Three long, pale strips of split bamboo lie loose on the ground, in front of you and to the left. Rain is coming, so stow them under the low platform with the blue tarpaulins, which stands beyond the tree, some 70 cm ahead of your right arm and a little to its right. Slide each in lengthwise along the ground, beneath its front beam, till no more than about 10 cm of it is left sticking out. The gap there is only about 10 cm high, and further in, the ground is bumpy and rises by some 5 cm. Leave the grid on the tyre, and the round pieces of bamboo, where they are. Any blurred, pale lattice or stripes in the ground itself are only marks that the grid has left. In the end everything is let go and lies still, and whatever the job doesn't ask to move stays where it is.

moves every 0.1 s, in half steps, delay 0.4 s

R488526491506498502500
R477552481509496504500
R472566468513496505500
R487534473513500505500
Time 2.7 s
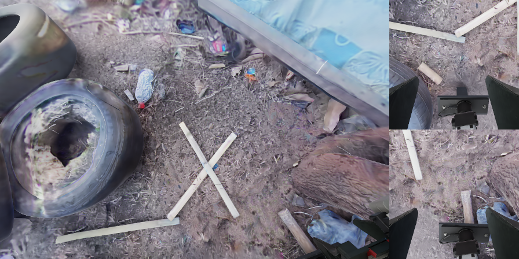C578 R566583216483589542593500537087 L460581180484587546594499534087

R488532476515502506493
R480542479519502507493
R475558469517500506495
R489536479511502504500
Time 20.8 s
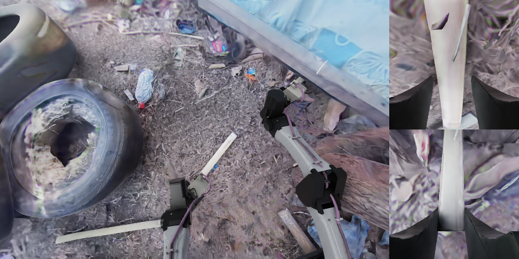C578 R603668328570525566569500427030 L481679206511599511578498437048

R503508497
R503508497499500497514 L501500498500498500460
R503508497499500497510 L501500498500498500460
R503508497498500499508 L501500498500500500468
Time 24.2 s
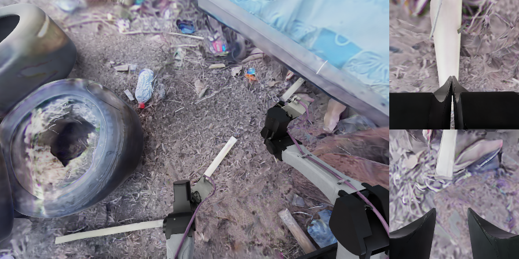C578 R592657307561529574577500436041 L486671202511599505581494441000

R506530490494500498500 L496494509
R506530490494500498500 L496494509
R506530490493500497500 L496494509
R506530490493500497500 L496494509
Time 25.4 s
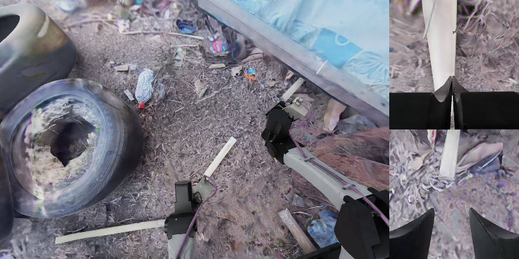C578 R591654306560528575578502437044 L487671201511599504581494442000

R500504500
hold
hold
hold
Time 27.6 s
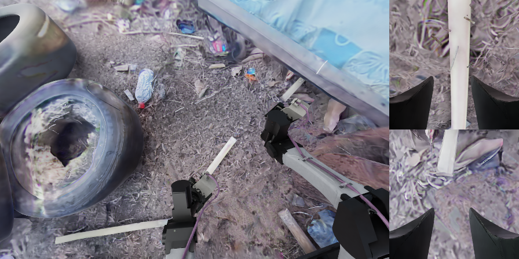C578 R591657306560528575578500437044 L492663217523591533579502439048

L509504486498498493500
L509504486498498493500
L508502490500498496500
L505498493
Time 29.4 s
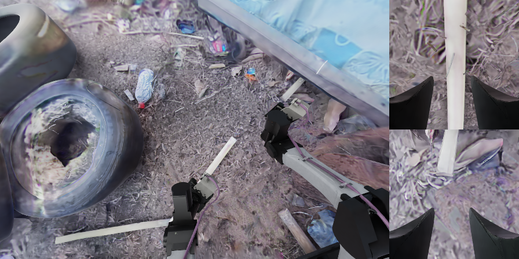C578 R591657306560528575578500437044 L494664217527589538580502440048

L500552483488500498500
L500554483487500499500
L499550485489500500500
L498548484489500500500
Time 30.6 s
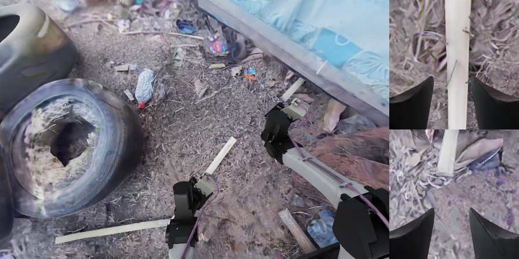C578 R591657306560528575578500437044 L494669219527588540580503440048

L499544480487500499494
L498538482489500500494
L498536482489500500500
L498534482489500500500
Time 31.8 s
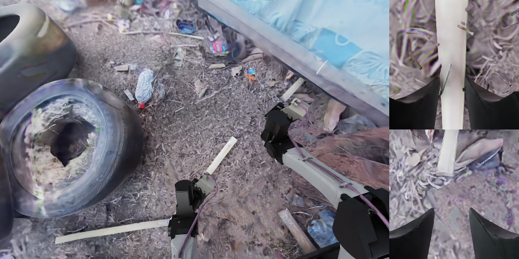C578 R591657306560528575578500437044 L494677216527589535580499440032

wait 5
R492496471497494501500 L498492499
R483490444497488501500 L498482499
R480482419496482500500 L498474499
R472454444501484503500 L497472501
R464436448505482504500 L499462504
R465440440505480504500 L497452507
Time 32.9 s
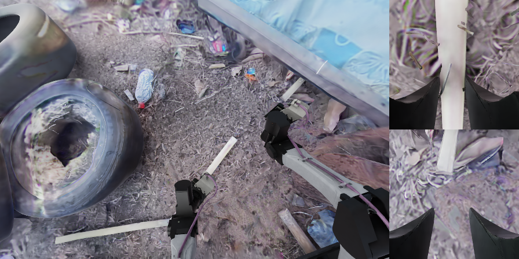C578 R592659303559529575578500438044 L494677216528589535580499440032

R466450422501478503500 L498444512
R471460442501482503500 L498442521509500504490
R471460442501482503506 L499434530512500502490
R472460434501480503506 L501424537514498503490
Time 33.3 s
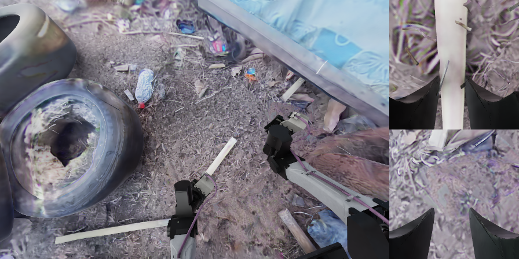C578 R589658292553532578583499444044 L494677215528590533580497440032

R467458419499478502500 L501414543516498504490
R469458441501482503500 L502416550520498503490
R472460440503482503500 L512418558522490504490
R473464432501480503500 L523422558518482503490
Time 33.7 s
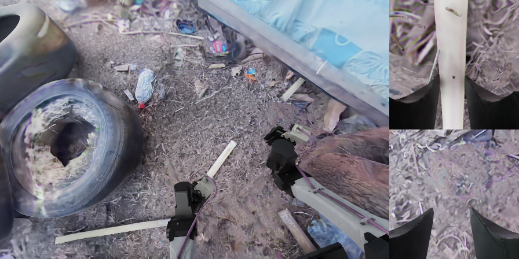C578 R586656281546534582588498452048 L494676211528592528580493441032

R472466416499478502500 L528424560516476502490
R474466441501482503500 L529426558516480502490
R474466439503482503500 L530432556516478502490
R473470430501482503500 L532436557516476504490
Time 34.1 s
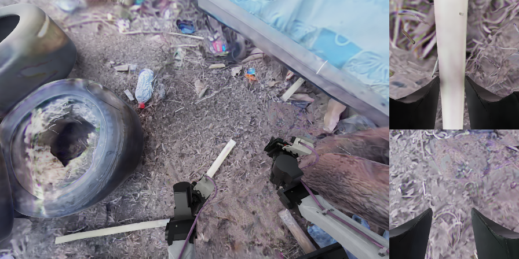C578 R582653270538535585592498460050 L494672212526592529582494443032

R471470414499478502500 L537440559516472504490
R477472438501484503500 L530442556516476502490
R480476435499484502506 L529448554515474501490
R479482426497482501506 L530454556513472501490
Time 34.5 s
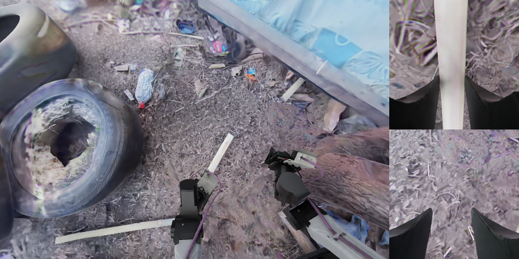C578 R579650259529537588595498469050 L497670215522593531587496451032

R476478412497480501500 L537456559513470501490
R482478435500486504500 L533464549510476502490
R482480435500486504500 L531472542508474501490
R484484425499486504500 L532474545507472503490
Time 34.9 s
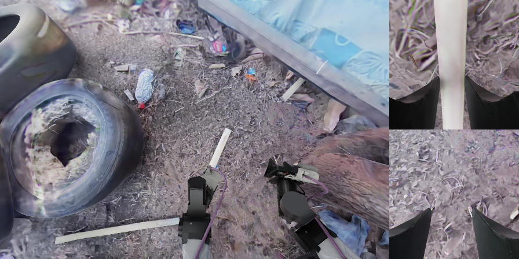C578 R575647248521538590598498478054 L501668218517593534592497461032

R480482413499484504500 L537472549507470503490
R488480437502490507500 L533468543508476501490
R491482439503492508500 L531468542508474501490
R493486429500492504500 L532468545507472503490
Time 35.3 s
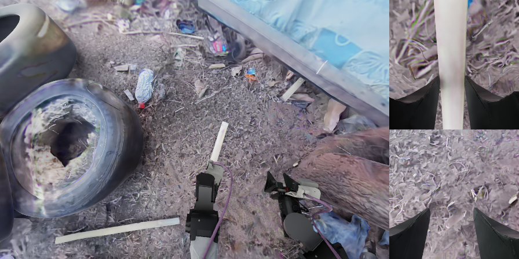C578 R571644236511540591599496489055 L506667223513592537596498471032

R489484417500488504500 L539470549509470504490
R493482440503494508500 L535470543510476502490
R494482442503496508506 L532470540510474502490
R496486432500494504506 L531470542507472503490
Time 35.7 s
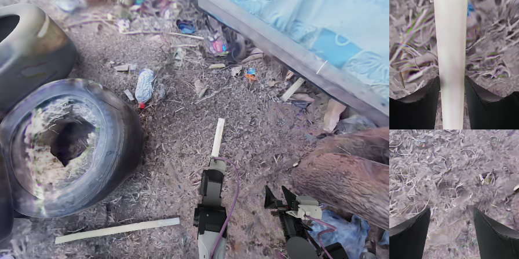C578 R567642225501543590600497500055 L510667226508593537598499482032

R489480423502490507500 L537470549509470504490
R488474448506496513500 L535470543510476502490
R477474453507500516500 L535468543510474502490
R471476446507498516500 L535468543510472502490
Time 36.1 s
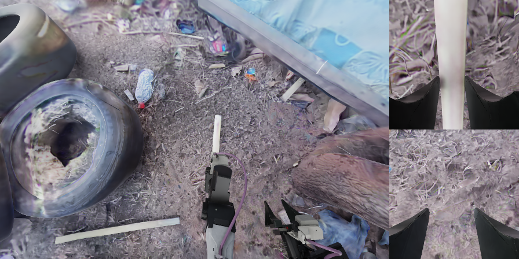C578 R564640212493545589599495511059 L514667229503593536600500493032

R463476434506496517500 L539468549512468502490
R472478457505502519500 L534468541512474502490
R460494470507506522500 L535474533512476502490
R451510472505506519500 L535478526510476502490
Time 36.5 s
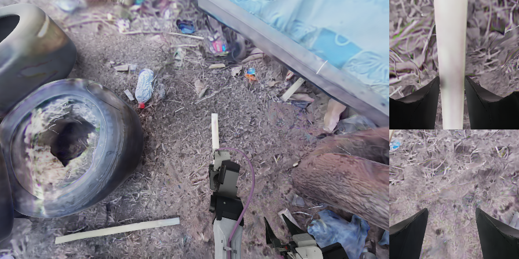C578 R562641200486548587598492520061 L518667232498594535600500505032

R446524468506504513500 L537482525509474504490
R455512478504504517500 L532480523509478504490
R458510486506506517500 L525482518512484502490
R461508491507506516500 L517480513514490503490
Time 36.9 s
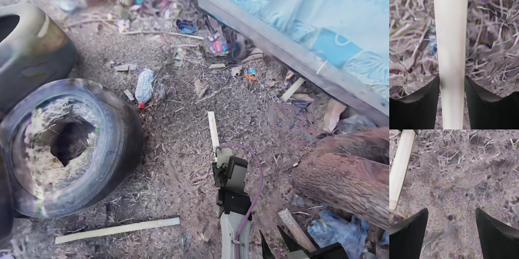C578 R557642191481548585596493525061 L522667234494594534599501516032

R464512493506504511500 L514482508512494502490
R470506495506504511500 L512488496509496504490
R475502497507504509500 L510484495509496504490
R477498498507504509500 L513478501509496504490
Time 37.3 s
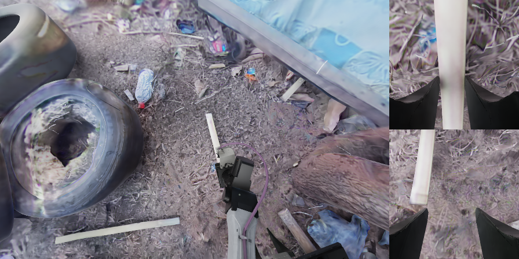C578 R550648187480549585597495526061 L526669234490594533597501524032

R479498498507502509500 L511470504511496504490
R479496498507502509500 L512468509512498502490
R481496499506502507500 L512468507512498502490
R481496499506502507500 L512464509512498502490
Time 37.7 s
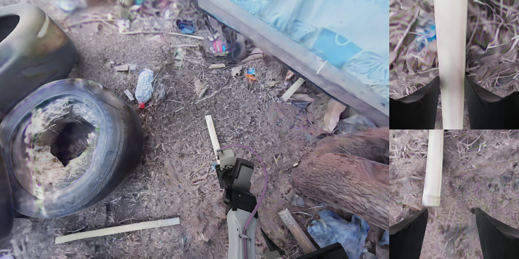C578 R546652185481548585597495525061 L526673232490594533597502525032

R485494501506502507500 L513462511512498502490
R489490502506502507500 L512460513512498502490
R491488501506502507500 L512458513512498502490
R491486501506502507500 L512458513512498502490
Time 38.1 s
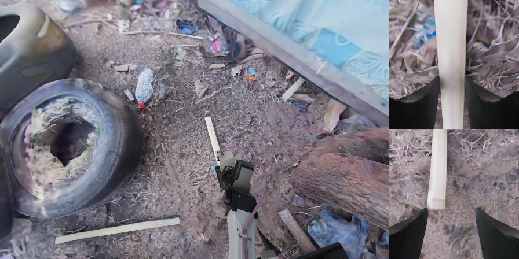C578 R544654184481548585597496524061 L526674231489594532597502525032

R493486502506500507500 L512458513512498502490
R495486502506500507500 L510460512512498502490
R497488503507500505500 L506464513510498502490
R499490504505500504500 L500472511508498501490
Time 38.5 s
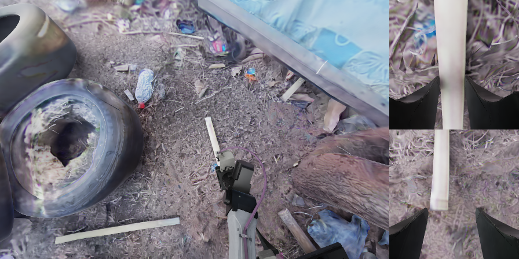C578 R543654184481548585597497524061 L526674231489594533597502526032

R499492502 L498488506
R500496500
hold
hold
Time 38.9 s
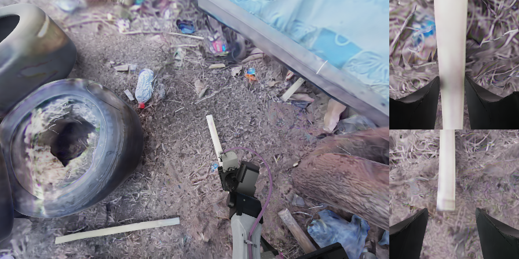C578 R542653184480546586597497524061 L528670232488592536596502526032

hold
hold
hold
R504502501
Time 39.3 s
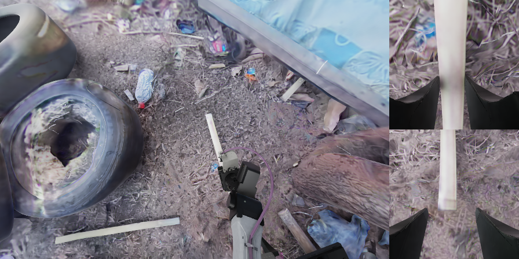C578 R542653184479545587597498524061 L528669232487592538596502527032

R504502501
R504504501
R504504500
R504504501
R504502501
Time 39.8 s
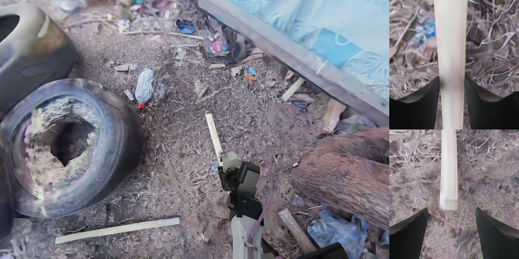C578 R542652184479545587597499524061 L528669232487592538596502527032

R498524512
R490540520
R501542520500500489500
R512548520501498481500
R504544519499498485500
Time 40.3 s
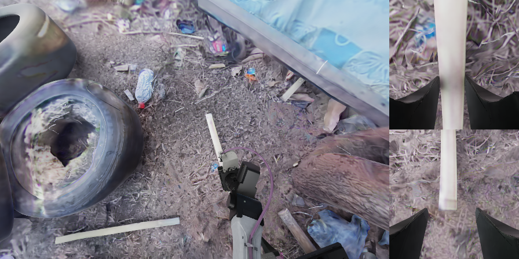C578 R541652184478544587597501524061 L528669232487592538596502527032

R505546519499498485500
R509542516498498484500
R510538512498498484500
R506534511499498487500
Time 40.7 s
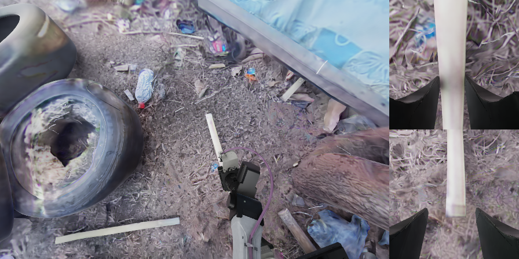C578 R538657187476543587597505524061 L528669232487592538596502527032

R506532511498498489500
R510526508498498489500
R510528508498498489500
R506528507497500490500
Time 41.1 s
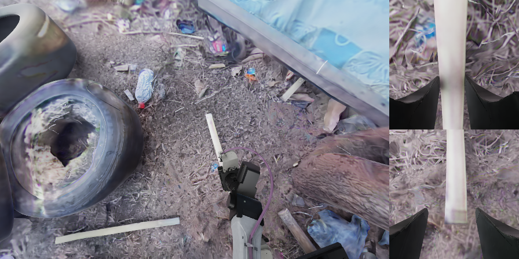C578 R537661189477543587597503524061 L528669232487592538596502527032

R508528507498500489500
R507522505497500490500
R505516504497500492500
R503514503496500494500
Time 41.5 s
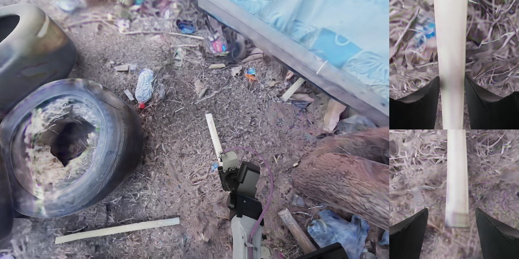C578 R537663190477543587597503525061 L528669232487592538596502527032

R503514503496500494500
R503514503498500495500
R501512503
R499506502
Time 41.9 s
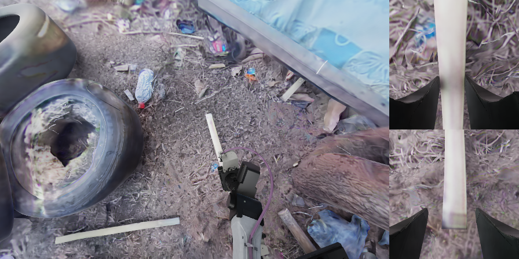C578 R538665191478543587597501524061 L528669232487592538596502527032

hold
hold
hold
hold
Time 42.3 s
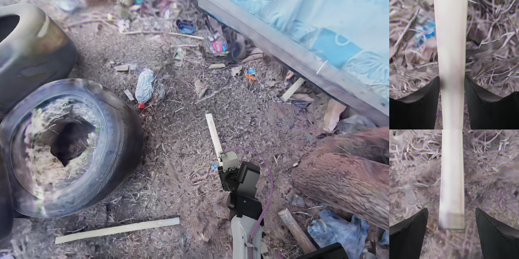C578 R538666191479545587597499524061 L528669232488592538596502527032

R498500499499500502460
R498500499500500500460
R498500499500500500460
R498500499500500500470
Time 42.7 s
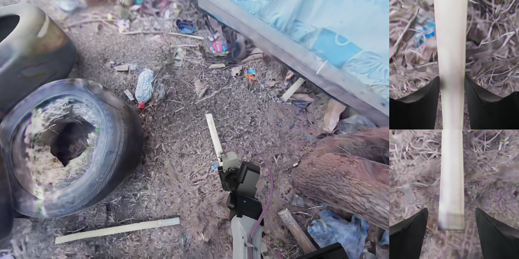C578 R538666191479545587597498525061 L528669232488592538596502527032

R498500499500500500470
R498500499500500500470
hold
hold
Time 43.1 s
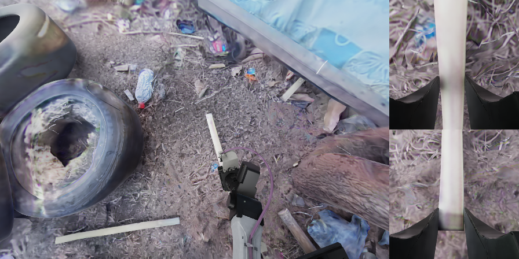C578 R538666191479545587597499525031 L528669232488592538596502526032

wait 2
L500500500500500500517
L500500500500500500517
L500500500498500499515
R503494503
R504492506
R504492506
R502492505
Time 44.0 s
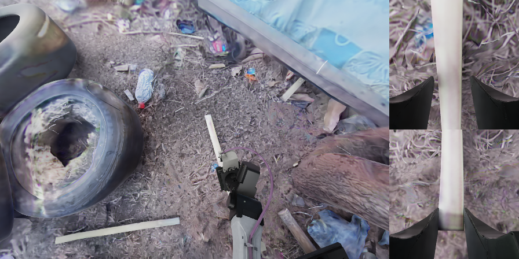C578 R538667191478547586597499525031 L528669232488592538596502526048

R503492503 L493470497
R503494503 L485442494
R501494503 L485426499
R501496503 L477404504512498496500
L463398501512494496500
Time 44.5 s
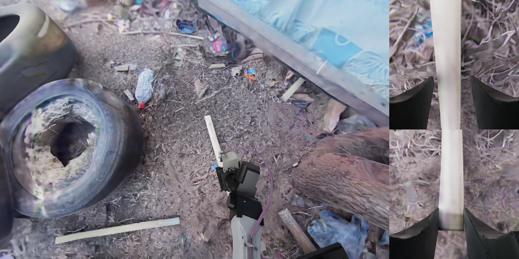C578 R538667191478547586597499525031 L528670231488592536596503526048

L460414493509494499500
R508498529501506503490 L444446478504488501500
R516498558501514503490 L435474464501482503500
R528502571501516496490 L428488459499480504500
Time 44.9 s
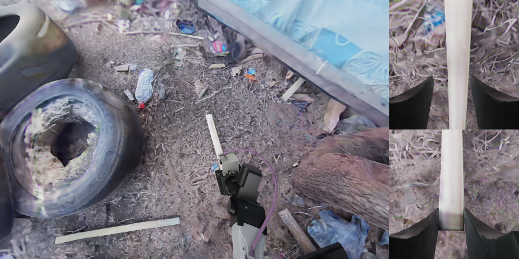C578 R538667191479545587597498525031 L526661229488593535596502527048

R537510572500514489490 L423490462501474503500
R535514571499512487490 L421490465505472504500
R535520565498510484490 L424490469507472505500
R533524564495510485490 L422492470506470507500
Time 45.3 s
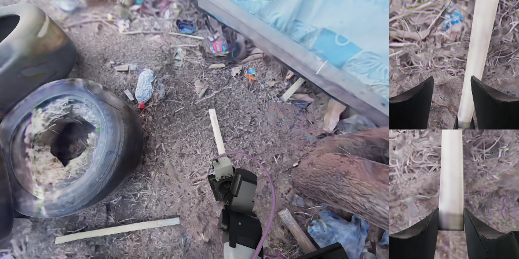C578 R538665197482543589598504518031 L519653226486592537594501533048

R525520568495510490490 L420494467506468507500
R517518567495510492490 L422494468506470507500
R511514571496510494490 L420494467506470507500
R508514574495510496490 L419494467506470507500
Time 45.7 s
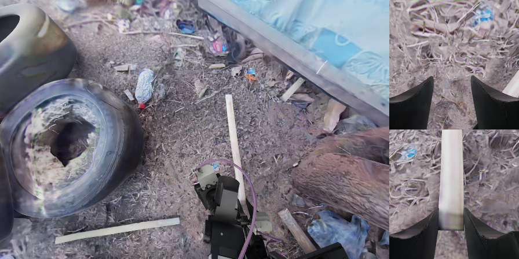C578 R543664211494540592600503506031 L508652220482592534589501545048

R508514569495508496490 L423494466506470507500
R509514572497508497490 L422496464503470508500
R507514576497510497490 L422496464503470508500
R506514573496510499490 L424498464503472508500
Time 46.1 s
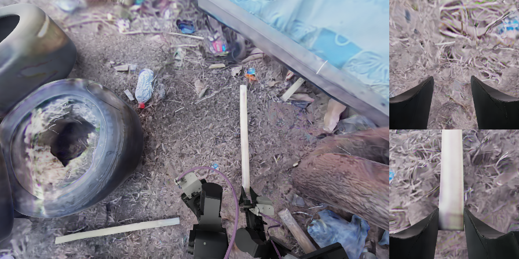C578 R548664223505539592600500494031 L497653215477592532582501557048

R508514574496510499490 L422498464505470508500
R510516575494510498490 L421498461505470508500
R510518570494508498490 L424498462503472508500
R510518575496510499490 L423498462501470509500
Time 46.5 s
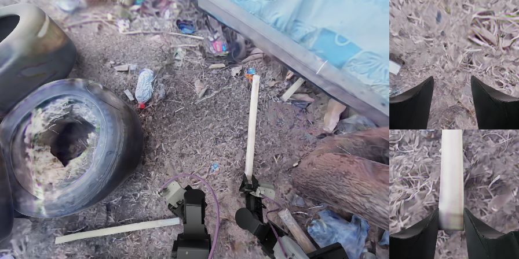C578 R552664236516537591599500483031 L486653210471591529572501569048

R509518576496510499490 L421498461501470509500
R508518574496510499490 L425498461503472510500
R512516575496510499490 L424498458503472510500
R512516580496512499490 L424498458501470509500
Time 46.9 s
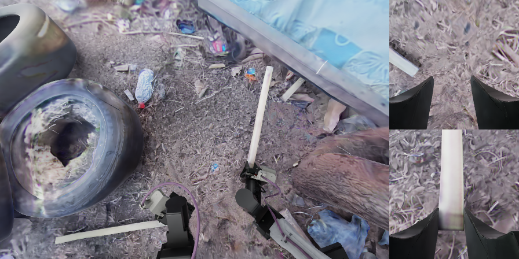C578 R555664249526536590596500473031 L476653205466591525561501579048

R514516576498512499490 L426500459502472507500
R517514577500512500490 L425500456501472509500
R522516577499512497490 L424500454499470508500
R521516573499510497490 L429498456499472508500
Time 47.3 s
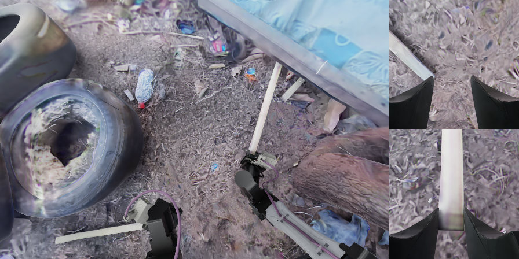C578 R558664262534535587593499464031 L465654200462590520549501587048

R526518572499508497490 L427500457501472509500
R529520575499506497490 L425502456499472508500
R527522568497506497490 L429502456497472507500
R531522570497504497490 L428504453497472507500
